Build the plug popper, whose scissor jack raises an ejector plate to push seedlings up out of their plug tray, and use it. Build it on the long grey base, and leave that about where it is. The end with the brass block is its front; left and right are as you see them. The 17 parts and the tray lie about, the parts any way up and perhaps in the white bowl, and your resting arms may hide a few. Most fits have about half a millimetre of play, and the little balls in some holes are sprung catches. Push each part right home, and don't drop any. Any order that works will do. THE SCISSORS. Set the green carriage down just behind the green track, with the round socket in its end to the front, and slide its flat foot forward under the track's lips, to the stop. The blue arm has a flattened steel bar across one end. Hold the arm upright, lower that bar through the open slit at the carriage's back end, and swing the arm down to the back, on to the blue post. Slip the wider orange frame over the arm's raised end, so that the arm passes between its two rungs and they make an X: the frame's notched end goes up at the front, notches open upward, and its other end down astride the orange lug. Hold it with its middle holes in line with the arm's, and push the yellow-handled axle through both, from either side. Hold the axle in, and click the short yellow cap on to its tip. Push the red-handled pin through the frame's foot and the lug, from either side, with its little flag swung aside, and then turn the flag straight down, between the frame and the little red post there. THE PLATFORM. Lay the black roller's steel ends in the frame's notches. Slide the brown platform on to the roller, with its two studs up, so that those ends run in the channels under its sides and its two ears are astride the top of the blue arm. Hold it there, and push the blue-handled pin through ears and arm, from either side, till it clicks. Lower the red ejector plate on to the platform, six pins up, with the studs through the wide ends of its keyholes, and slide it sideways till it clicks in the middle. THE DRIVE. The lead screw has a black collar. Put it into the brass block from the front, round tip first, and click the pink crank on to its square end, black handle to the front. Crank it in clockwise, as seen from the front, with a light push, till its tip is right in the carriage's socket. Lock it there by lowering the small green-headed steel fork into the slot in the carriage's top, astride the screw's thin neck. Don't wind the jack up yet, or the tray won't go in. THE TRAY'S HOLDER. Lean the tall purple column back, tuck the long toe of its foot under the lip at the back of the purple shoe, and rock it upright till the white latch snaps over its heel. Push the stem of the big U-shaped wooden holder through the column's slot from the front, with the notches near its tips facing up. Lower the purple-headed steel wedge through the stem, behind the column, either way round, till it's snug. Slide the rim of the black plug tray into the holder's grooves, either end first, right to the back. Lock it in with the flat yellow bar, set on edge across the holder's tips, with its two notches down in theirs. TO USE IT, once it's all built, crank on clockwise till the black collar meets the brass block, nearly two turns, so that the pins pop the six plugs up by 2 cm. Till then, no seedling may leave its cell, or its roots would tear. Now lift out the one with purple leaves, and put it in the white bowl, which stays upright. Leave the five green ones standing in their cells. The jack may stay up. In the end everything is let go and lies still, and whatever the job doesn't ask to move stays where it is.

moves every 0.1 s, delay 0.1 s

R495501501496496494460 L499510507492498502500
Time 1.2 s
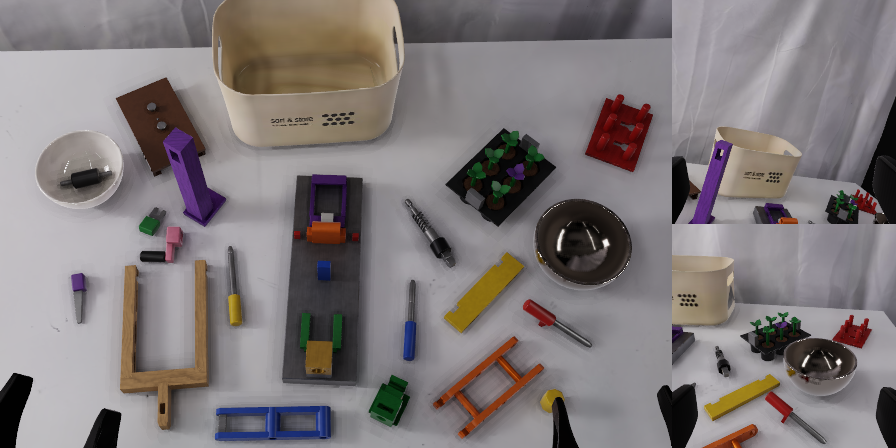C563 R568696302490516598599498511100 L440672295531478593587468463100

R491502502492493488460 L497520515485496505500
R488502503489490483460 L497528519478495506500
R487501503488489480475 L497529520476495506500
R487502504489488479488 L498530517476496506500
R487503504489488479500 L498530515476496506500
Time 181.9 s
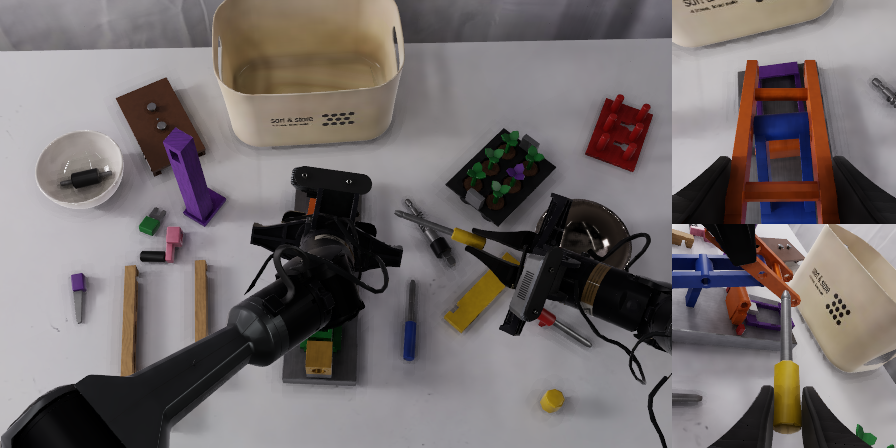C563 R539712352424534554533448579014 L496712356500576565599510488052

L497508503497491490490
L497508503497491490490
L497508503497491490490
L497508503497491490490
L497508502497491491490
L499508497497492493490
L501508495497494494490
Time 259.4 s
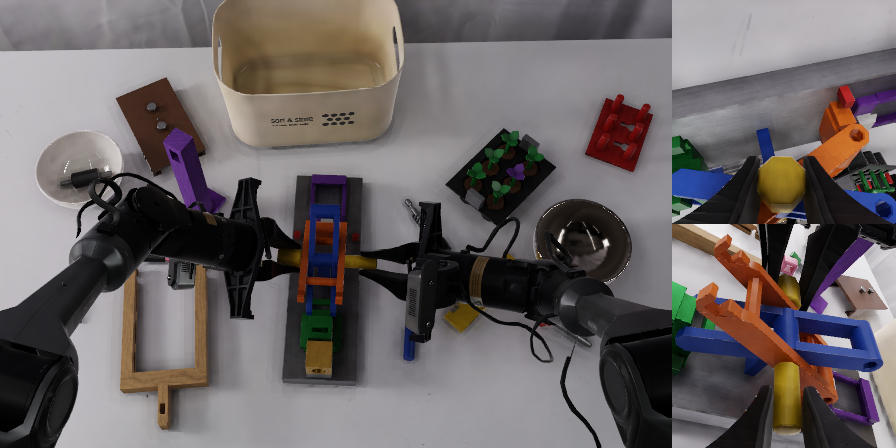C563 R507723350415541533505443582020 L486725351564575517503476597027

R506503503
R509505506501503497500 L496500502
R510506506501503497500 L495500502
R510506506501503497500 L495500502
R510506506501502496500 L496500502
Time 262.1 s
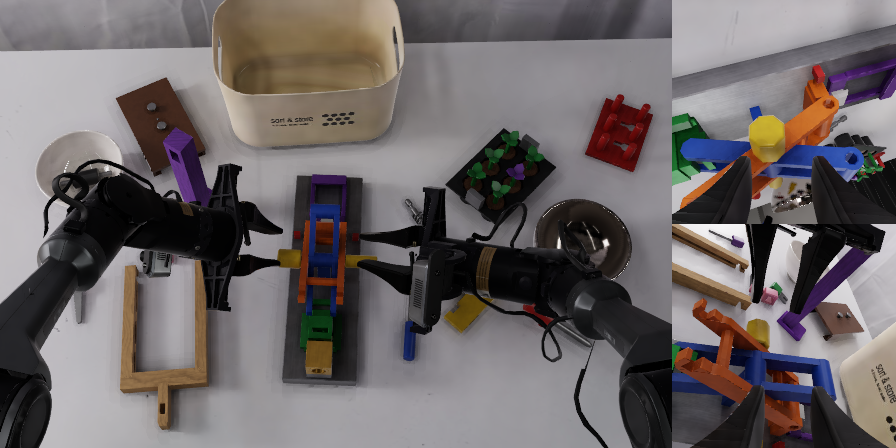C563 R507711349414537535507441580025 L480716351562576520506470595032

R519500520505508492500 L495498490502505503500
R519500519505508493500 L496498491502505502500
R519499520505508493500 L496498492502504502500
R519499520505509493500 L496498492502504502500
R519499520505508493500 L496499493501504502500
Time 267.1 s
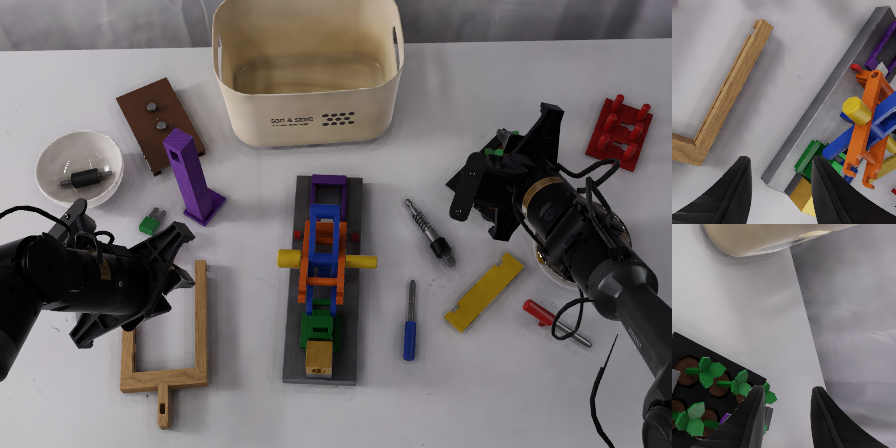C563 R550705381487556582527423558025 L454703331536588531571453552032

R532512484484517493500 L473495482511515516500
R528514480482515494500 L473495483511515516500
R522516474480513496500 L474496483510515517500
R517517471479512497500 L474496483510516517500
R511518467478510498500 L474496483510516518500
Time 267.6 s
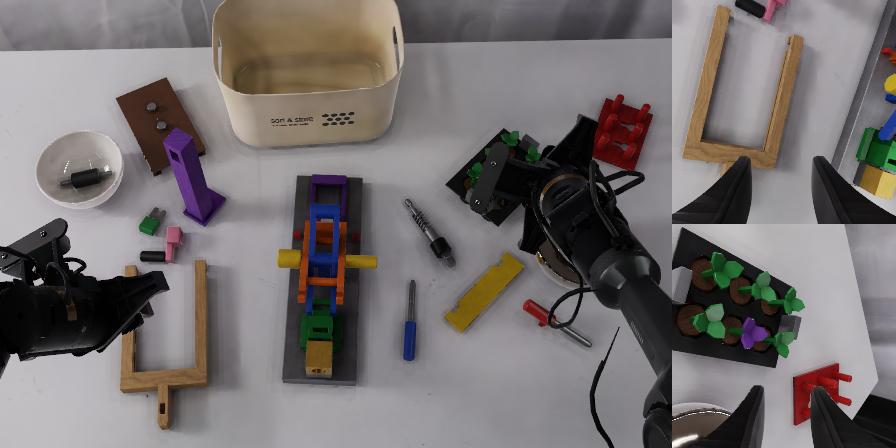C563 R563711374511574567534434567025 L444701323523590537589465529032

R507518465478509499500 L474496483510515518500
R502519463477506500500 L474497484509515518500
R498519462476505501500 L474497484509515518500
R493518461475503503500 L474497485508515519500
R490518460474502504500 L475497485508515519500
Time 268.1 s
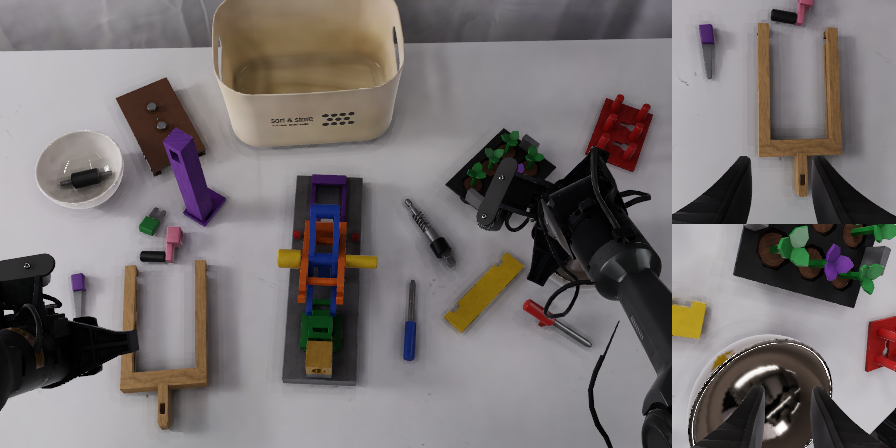C563 R567717361519590540542456579025 L433699315510590543599486506032

R492514472482501503500 L483498491506510513500
R491513474483500503500 L491500496503505507500
R491512476485499503500 L497500501502502502500
R490511476484499503500 L499500502
R492509481488499502500 L499500502
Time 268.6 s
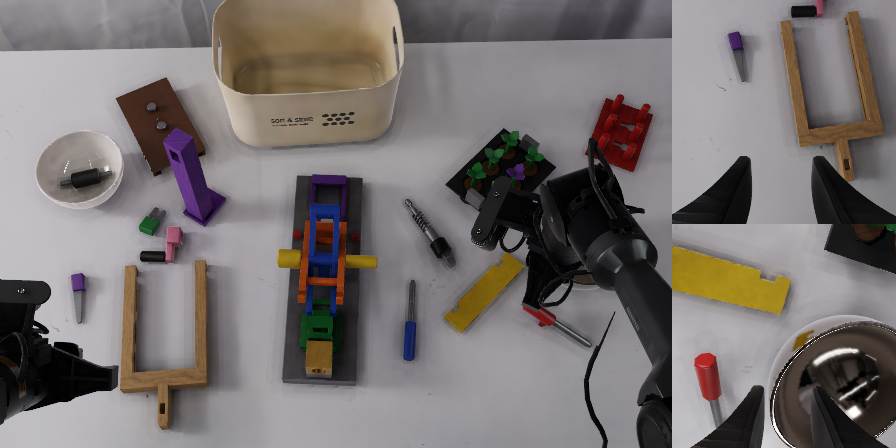C563 R564720350515597517545478587025 L428698312503588547600500494032

R493509485489499501500
R493509487491499501500 L501500502
R494510487491499501500 L501500502
R494510488491499501500 L501500502
R494509489492498501500 L501500502
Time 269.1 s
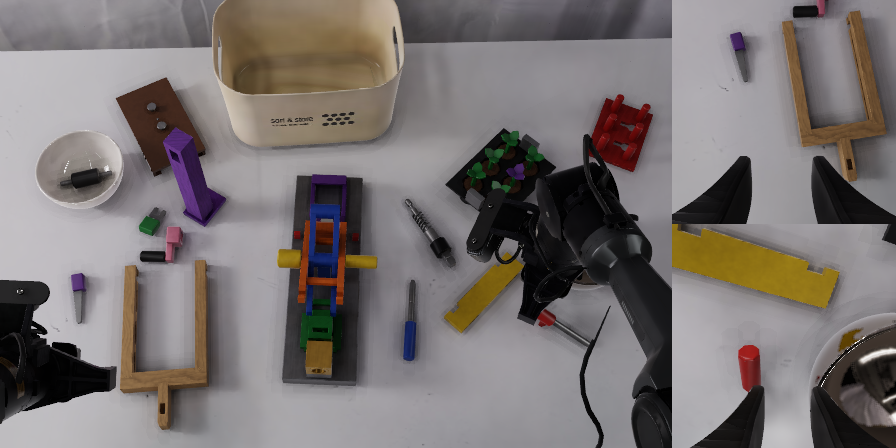C563 R562723344513599506545489588025 L428698312503588547600500494032

R495508490492498501500 L501500502
R495508490492498501500 L501500502
R495507491493499501500 L501500502
R496506493495499501500
R497505495497499500500
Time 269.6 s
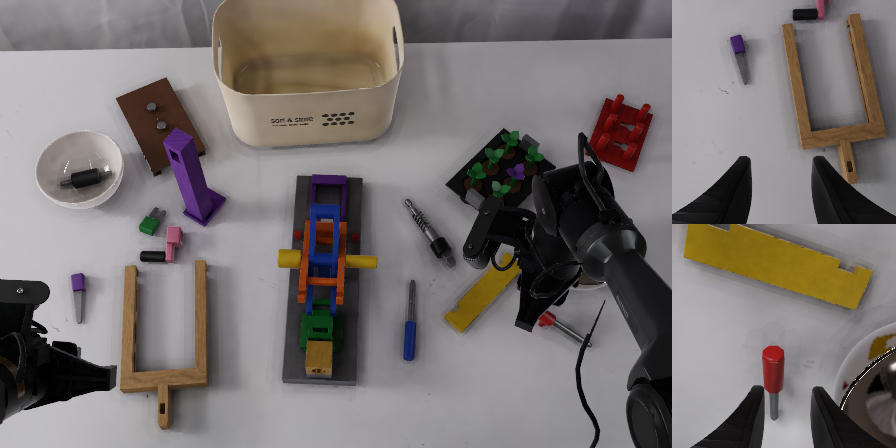C563 R561725341512599498545496589025 L428698312503588548600500494032

R498504497
R498504497
R499504497
R499504497
R499504497
R498504497
R498504497
R499504497
R500503497
R500503497
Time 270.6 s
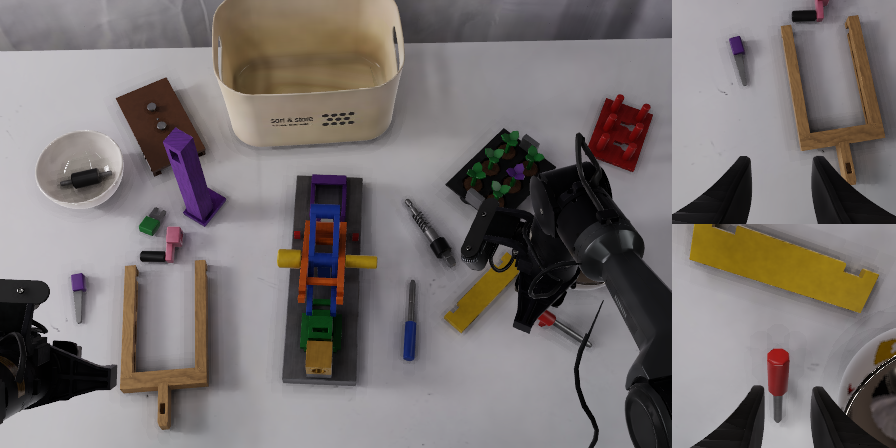C563 R560725341512599497545497589025 L428698312503588548600500494032

R499503497
R499503497
R499503497
R500503497
R500503497
R500503497
R500503498
R500503498
R500503498
R500502498
R500502498
R500502498
R500501498
R500508498
R500514497
R500518497
R500517499
R499512501
R499510502500500501500
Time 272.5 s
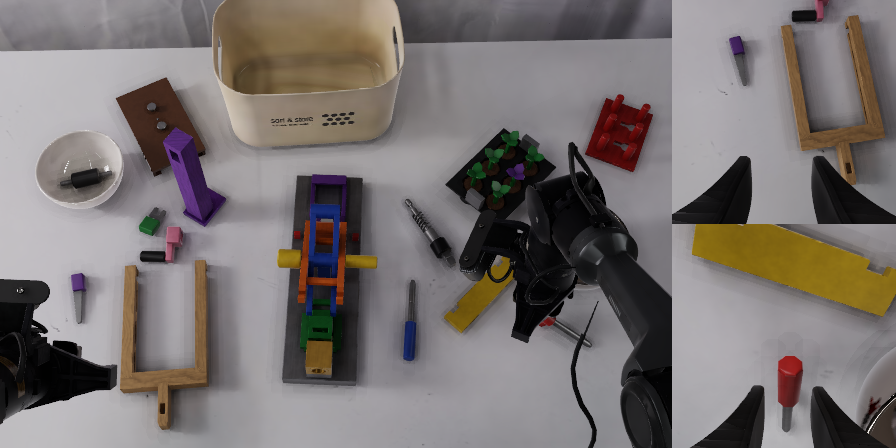C563 R561730339512599494544500590025 L428698312503588548600500494032

R500510501
R500511501
R500512501
R500511501
R500508501
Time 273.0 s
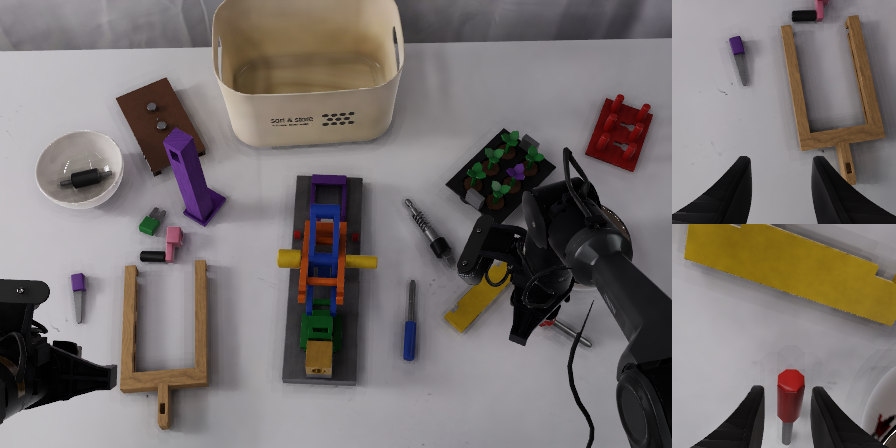C563 R561733339512599494544500590025 L428698312503588548600500494032

R500505501
R500503501
R500503501
R500503501
R500503500
R500503501
R500503501
R500502501
R500503501
R500503501
R500502501
R500502501
R500502501
R500502501
R500502501
R500502500
R500502500
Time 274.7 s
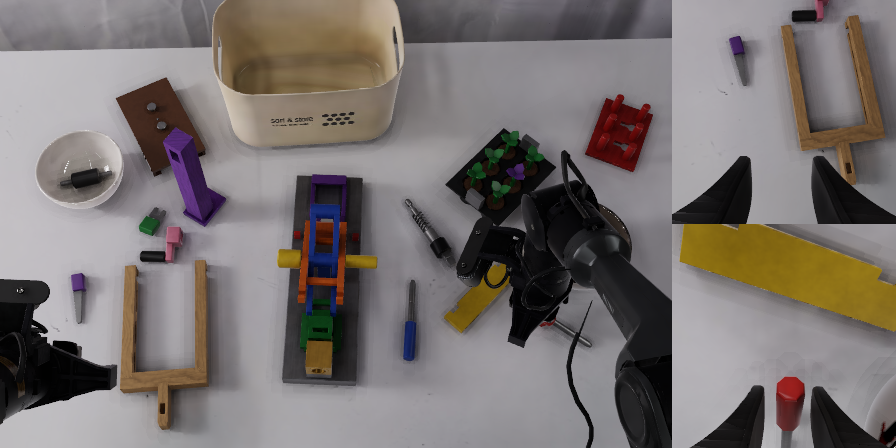C563 R560734339512599494544500590025 L428698312503588548600500494032

hold
hold
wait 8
R501500500500500500475
R501500500500500500475
R500500500500500500486
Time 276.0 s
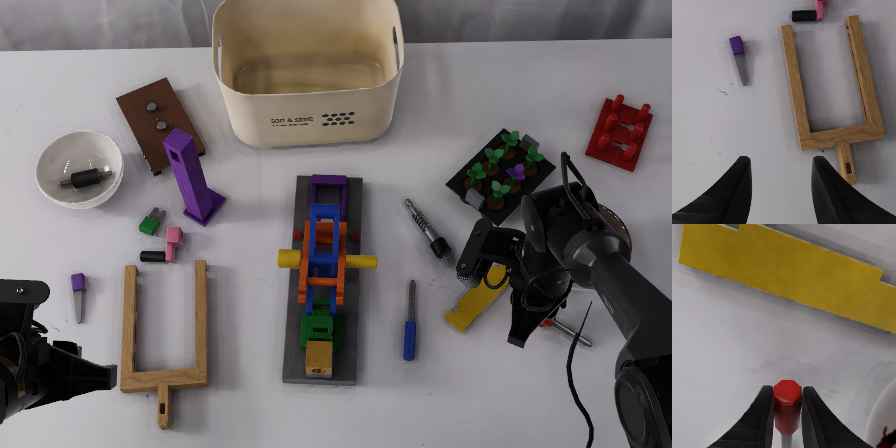C563 R560734339511599494544500590014 L428698312503588548600500494032

R500500500500500500486
R500500500500500500486
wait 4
R498482501501502500490
R497463501502504501490
R490461505506510505490
R485465507509516508490
R482474508510520510490
R481478509510522510490
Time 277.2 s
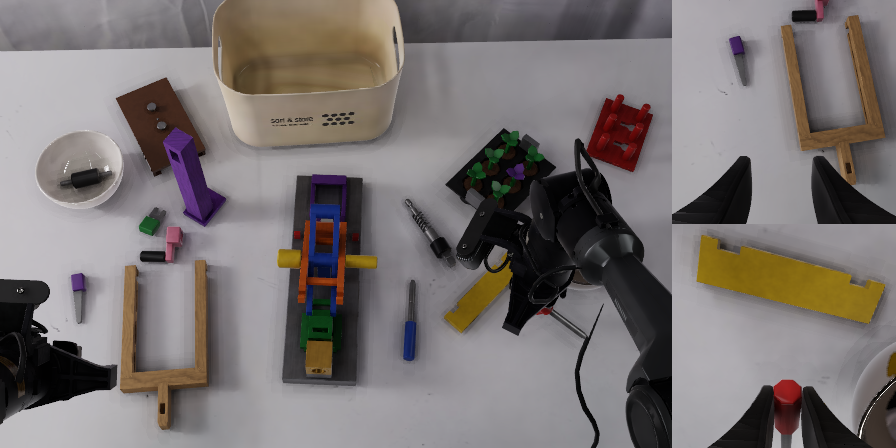C563 R557726340506600499553498585014 L428698312503588548600500494032

R481479510510522511490
R481479510510522511490
R481480509509522512490
R481479509509522512490
R481479510508522513490
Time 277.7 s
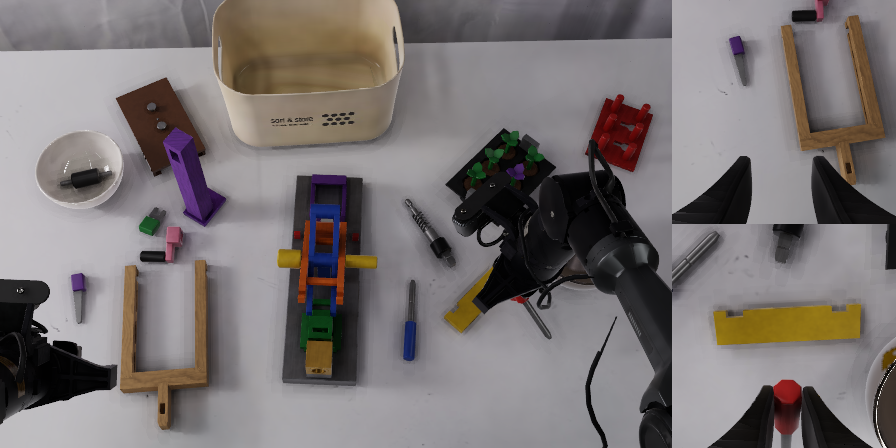C563 R550720343493599509576500565014 L428698312503588548600500494032

R482479510508522513490
R482480510507522514490
R482480509506522514490
R483481509505521514490
R483481509505521514490
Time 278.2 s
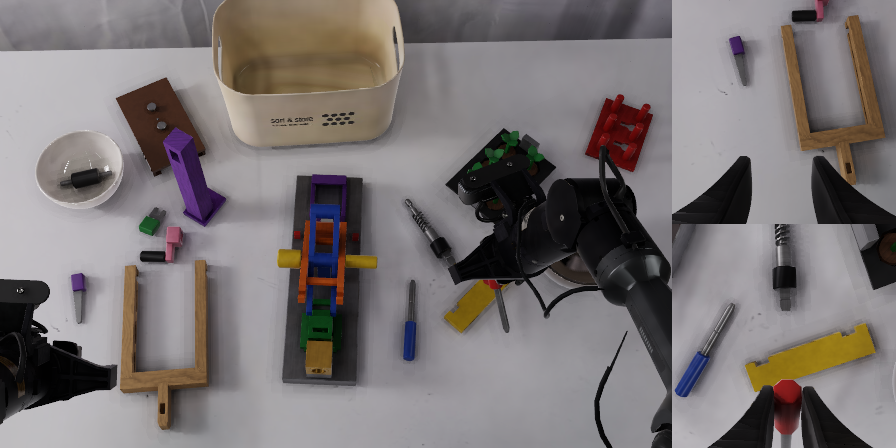C563 R544714346480596519591511540014 L428698312503588548600500494032

R484482510504521514490
R484482510503522515490
R485483510502522515490
R485484509502521515490
R486486509501521515490
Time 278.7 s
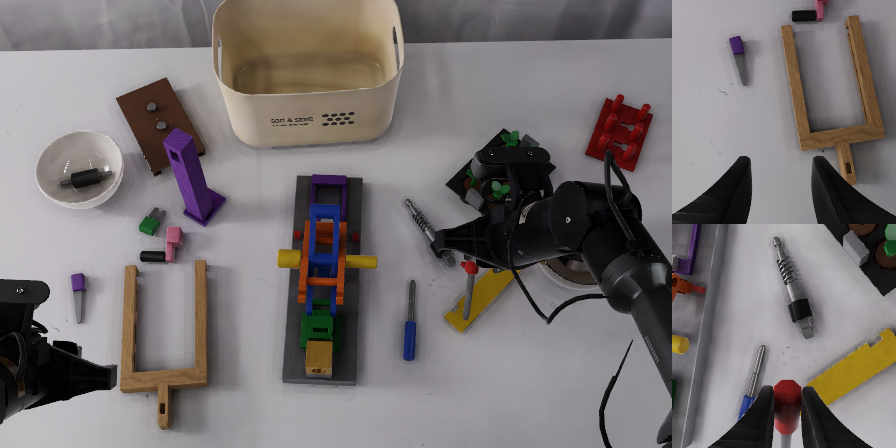C563 R539710349470591528595527512014 L428698312503588548600500494032

R487487509500521515490
R487489509499521515490
R488490510499520515490
R489492510498520515490
R489493510497520515490
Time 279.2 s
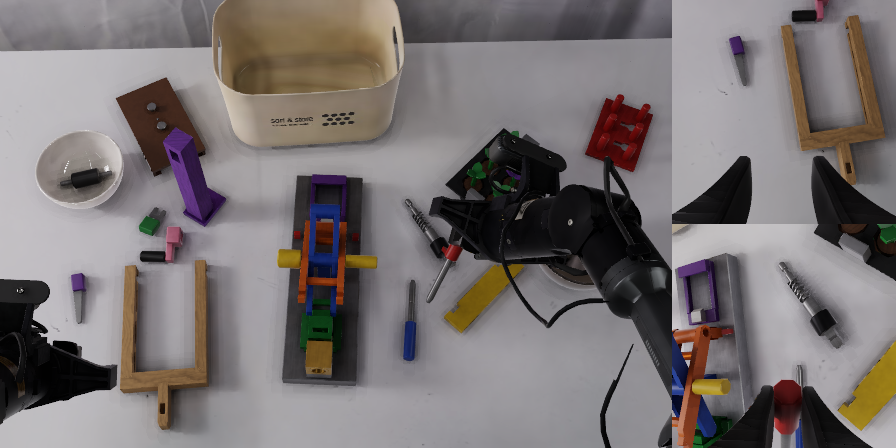C563 R535709352463586534588545483014 L428698312503588548600500494032

R490497510496521515490
R490500510495521515490
R492503509494521514490
R492504509494520514490
R493505510493520514490
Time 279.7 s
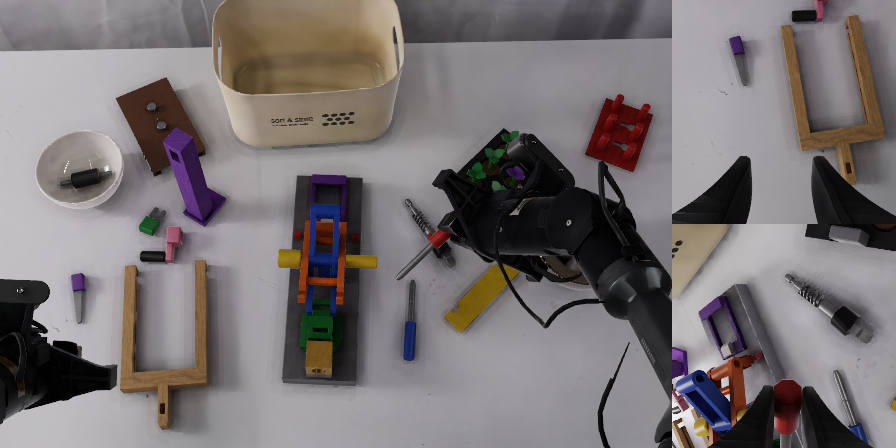C563 R533710356458582539569557455014 L428698312503588548600500494032

R494506510493520514490
R495508509493520514490
R495509509493520513490
R495510509492520513490
R496510509492520513490
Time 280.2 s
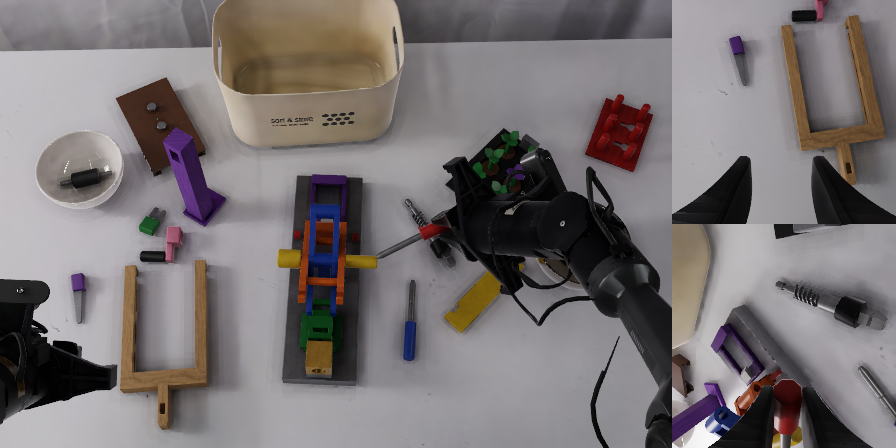C563 R531714359456579542543560432014 L428698312503588548600500494032

R497511508491520512490
R498512508491521512490
R498513508491521512490
R499514507491521512490
R496514506494515509490
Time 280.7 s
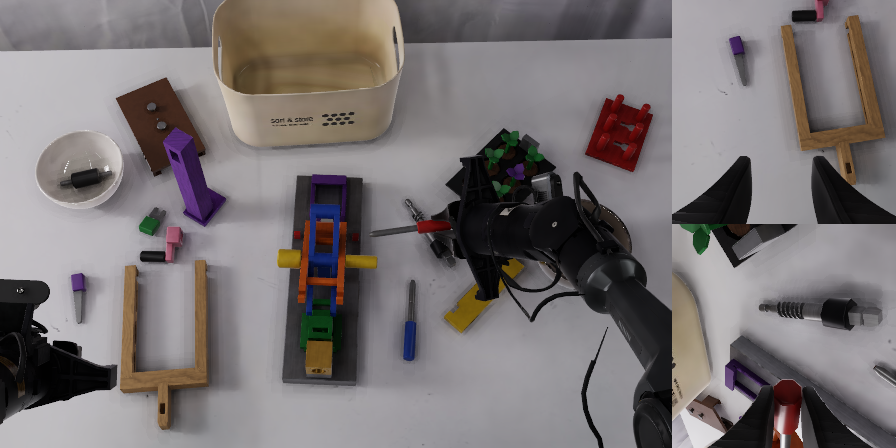C563 R532721361456579544512553416014 L428698312503588548600500494032

R493512504497509506490
R492510503499504503490
R492507502500502502490
R493506502500501501490
R493505502500501501490
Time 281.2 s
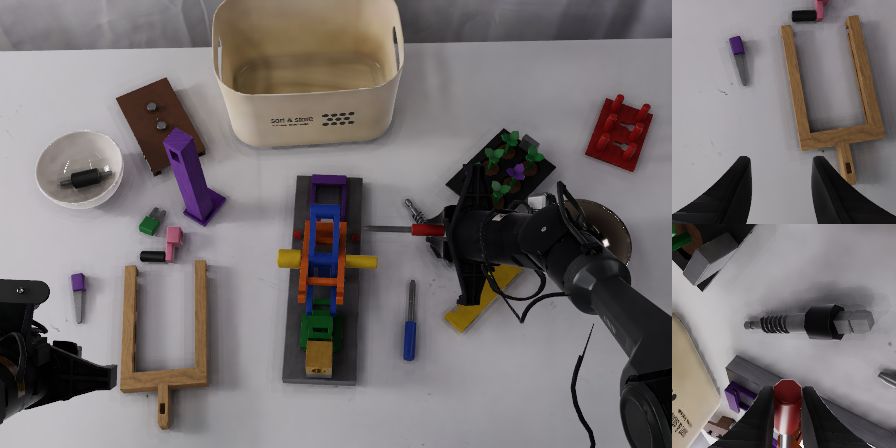C563 R530726362457578545498549413014 L428698312503588548600500494032

R493505502
R493506501500501501490
R494503501
R496500501
R496498501
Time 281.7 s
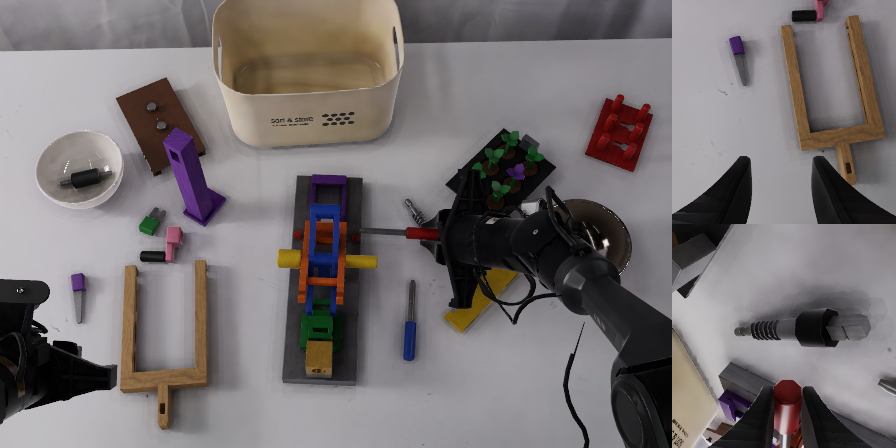C563 R529729362457578545496548412014 L428698312503588548600500494032

R496497501
R496497501
R497497501
R497497501
R497497501
R497497501
R497497501
R497497501
R497497501
R498497501
R498497501
R498497501
R498497501
R498497501
R499497501
R499497501
R499497501
R499497501
R499497501
R496499502
R494500504
R492500505
R491501506
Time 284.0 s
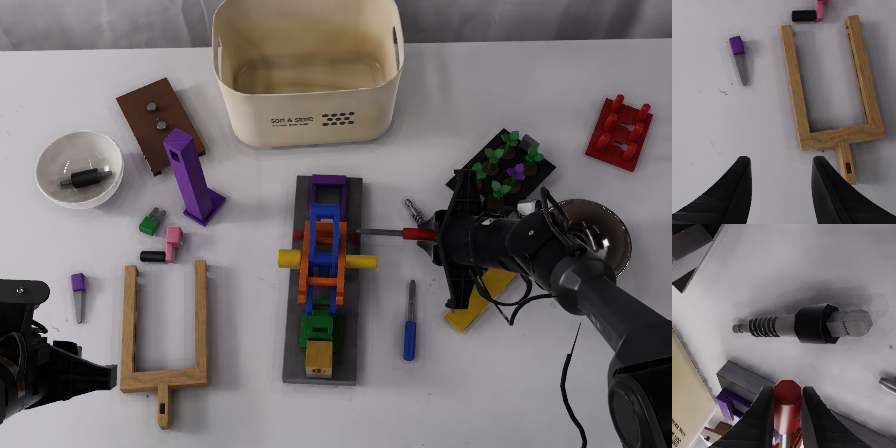C563 R528730363457578545497548412014 L428698312503588548600500494032

R491501506
R495501505
R497500504
R499499503
R500498503
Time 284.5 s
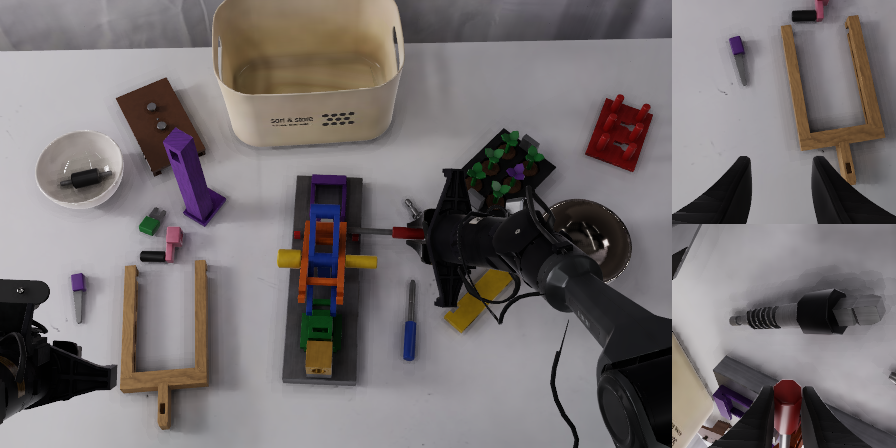C563 R525731363456578544497548412014 L428698312503588548600500494032

R500498502
R500498502
R500499502
R500499502
R500499502
R500498502
R500498502
R500499502
R500499502
R500499502
R496499502
R493499502
R492499502
R491499502
R491499503
R492499503
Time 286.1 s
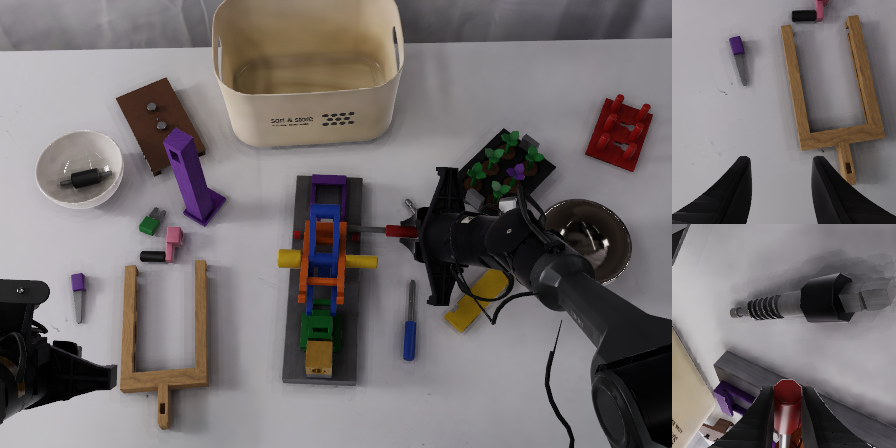C563 R522730364456578545496548412014 L428698312503588548600500494032

R494499503
R496499503
R498500503
R498500503
R498500503
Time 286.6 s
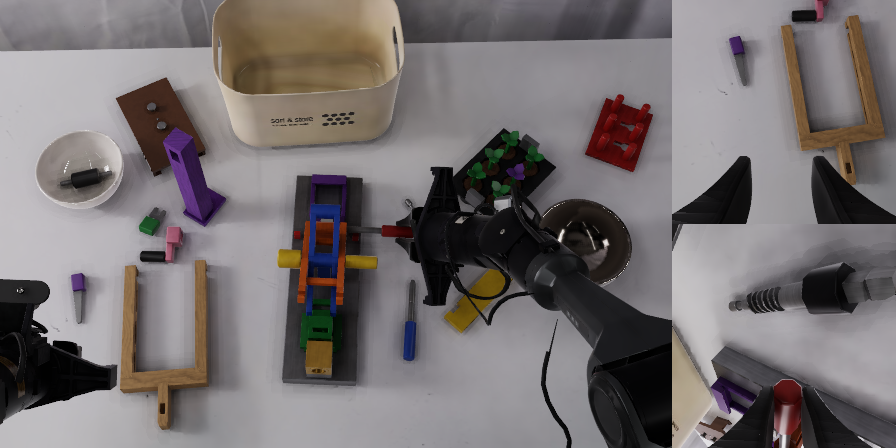C563 R521730364456578544497548412014 L428698312503588548600500494032

R498499503
R498500503
R498500503
R498500503
R498499503
R498499503
R498500503
R498499503
R493500503
R489499503501500500490
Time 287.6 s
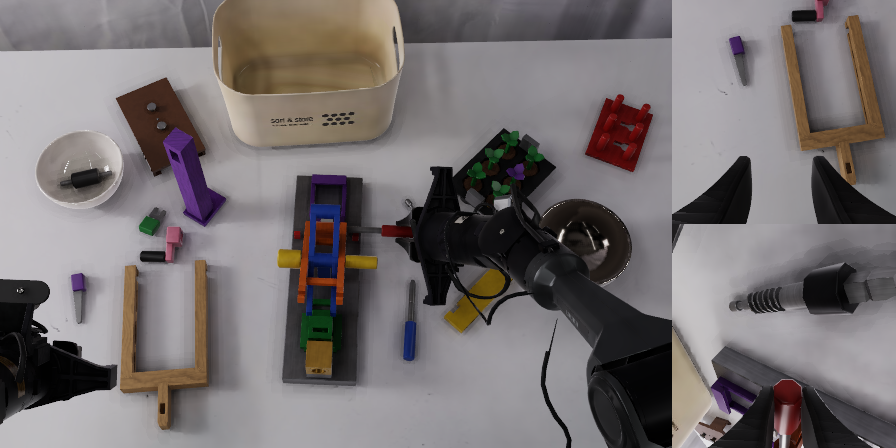C563 R521730364457578544497548412014 L428698312503588548600500494032

R487500503
R492499502
R494499501
R494499501
R493499502
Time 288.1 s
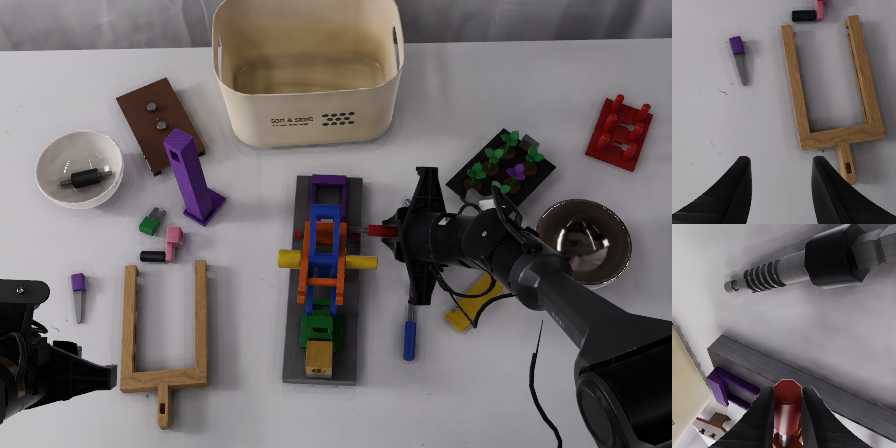C563 R517731364456578545497548413014 L428698312503588548600500494032

R492499502
R494499502
R497499501
hold
hold
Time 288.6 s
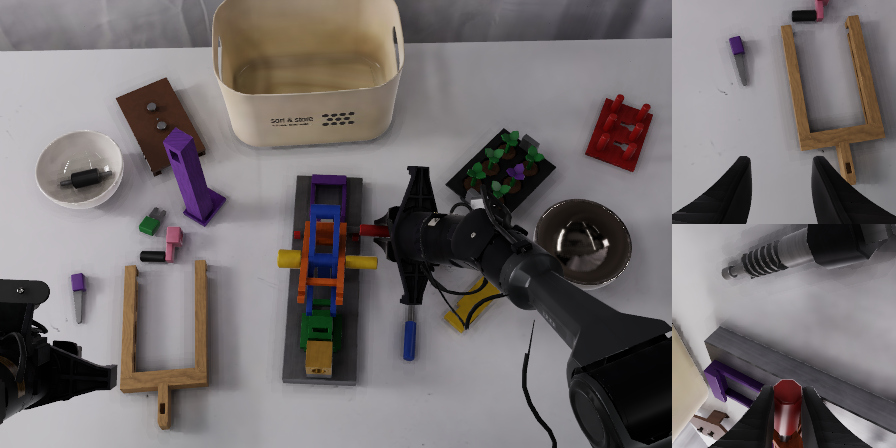C563 R514731364456578545497548413014 L428698312503588548600500494032

hold
R497499501
R495499501
R492499501
R492499501
R495499501
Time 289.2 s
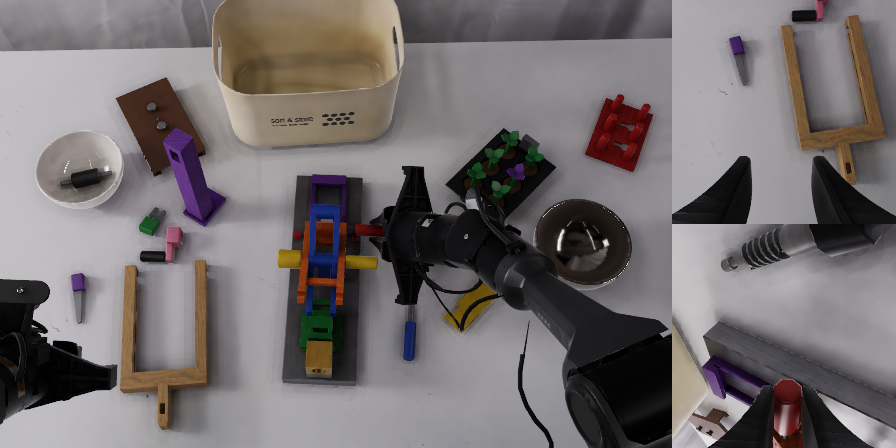C563 R513730364457578545497549413014 L428698312503588548600500494032

R497499501
hold
hold
hold
hold
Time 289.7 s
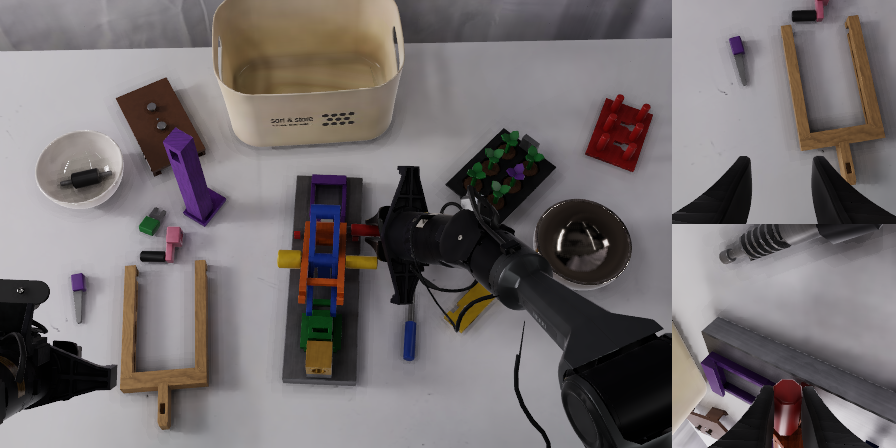C563 R512730364457578545497549413014 L428698312503588548600500494032

R497499501
R494500501501500501490
R492500501501499501490
R493500501
R495500501
R496500501
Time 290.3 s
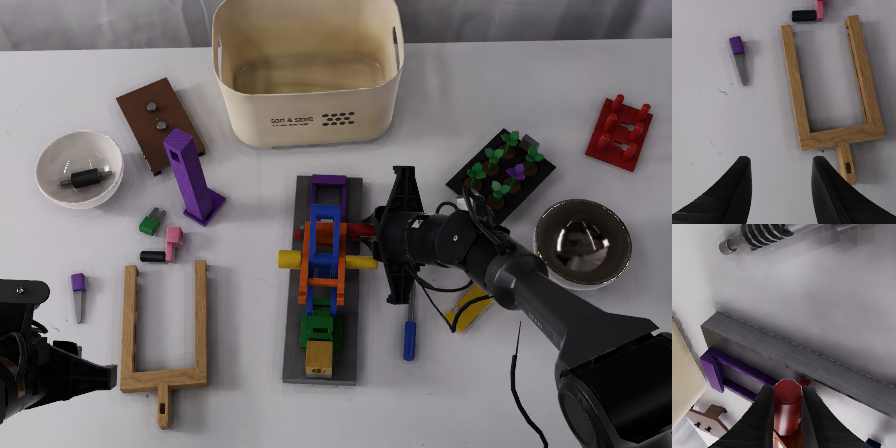C563 R510730364456578545498549413014 L428698312503588548600500494032

R496500501
R496500501
R496500501
R497500500
R498500500
R499500500501501500490
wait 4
R499500500493501500490
R498499501485501501490
R498499500479501502490
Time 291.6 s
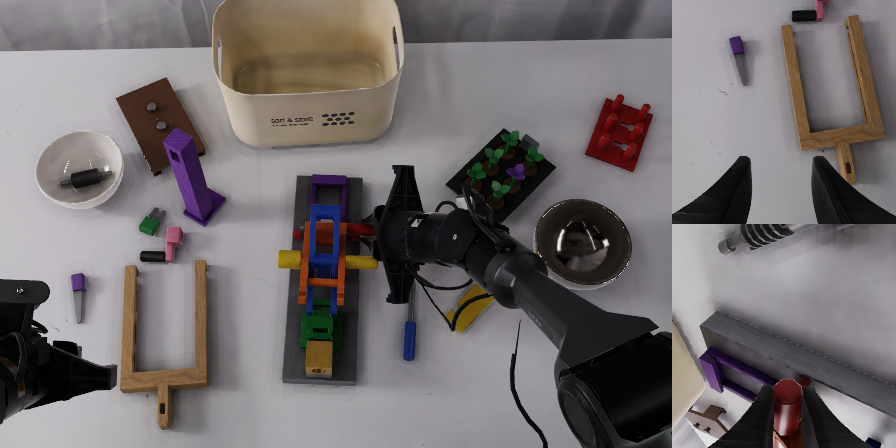C563 R510730364456579542498546411014 L428698312503588548600500494032

R498500500477501502490
R498500500477501502490
R498500499477502502490
R498500499477502503490
R499500499477502503490
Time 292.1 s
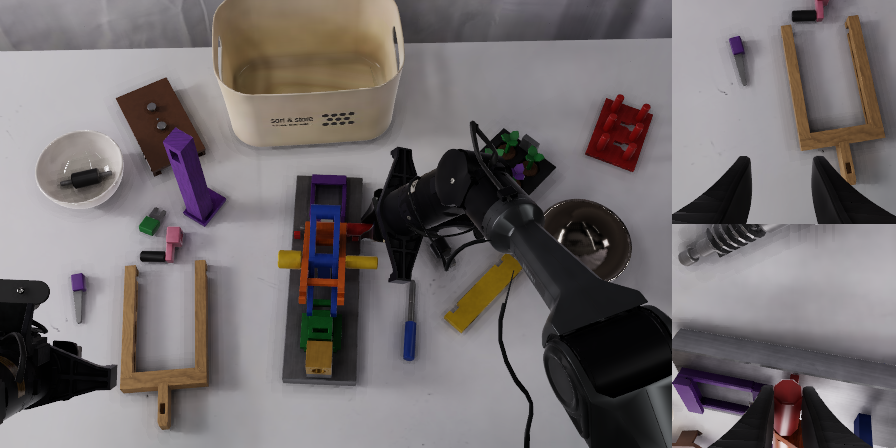C563 R510730364456589515499516401014 L428698312503588548600500494032

R499500500484502502490
R498500500491502502490
R498500500497502501490
hold
hold
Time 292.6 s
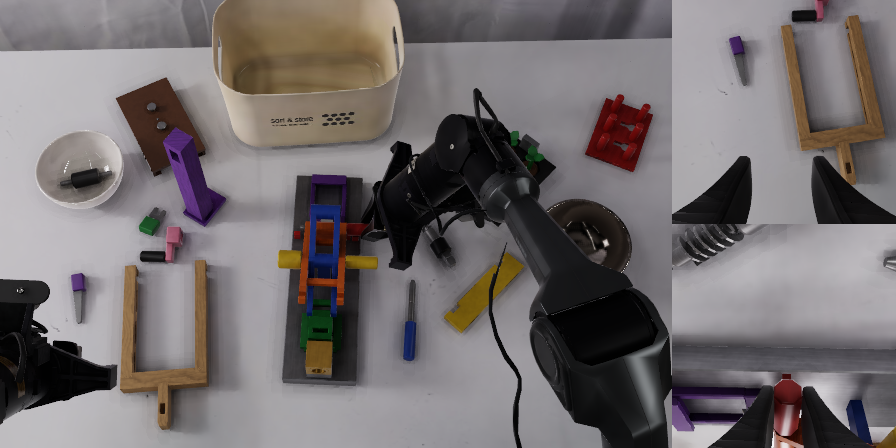C563 R510730364456590501498500400014 L428698312503588548600500494032

hold
hold
R499500501500501501514
R499500501500501501510
R499500500500501501507
R501500498
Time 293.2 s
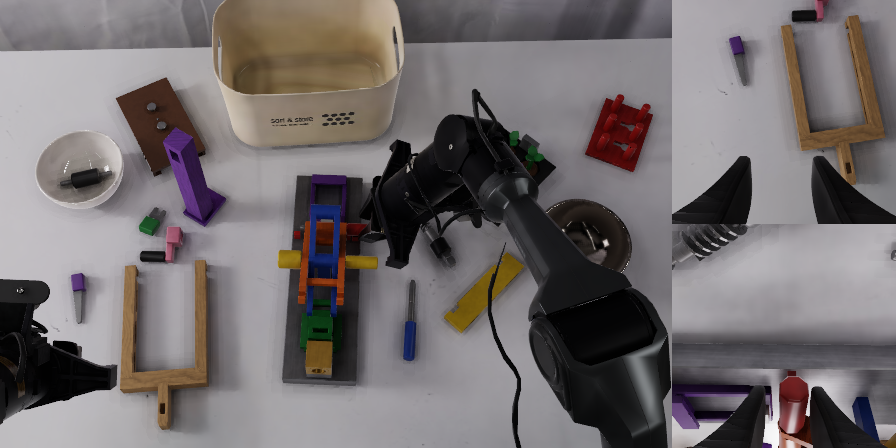C563 R509730365455589502496500400024 L428698312503588548600500494032

R502501496
R503501496
R504501496
R504501496
R504501496
R504501496
R504501496
R504501496
R504501496
R503501496
R503501496
R503501497
R503501497
R503500498
R503500498
R503500498
R502500498
R502500498
R502500498
R502500498
R502500498
R502500498
R502500498
R501500498
